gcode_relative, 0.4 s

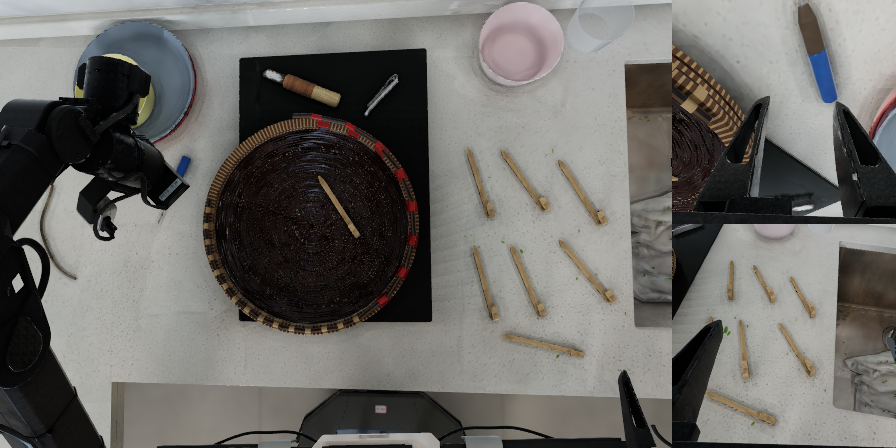R 140 -323 207, 94 6 -34, 7 -100 3, 101. L 420 273 71, -1 3 -100, 75 66 1, 37. Camera 297 -26 706, 6 9 -99, -6 -99 -10

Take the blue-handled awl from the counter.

T2 G91 G1 X2.9 Y9.2 Z-5.4 A-1.5 B-0.5 C11.9 S38.5
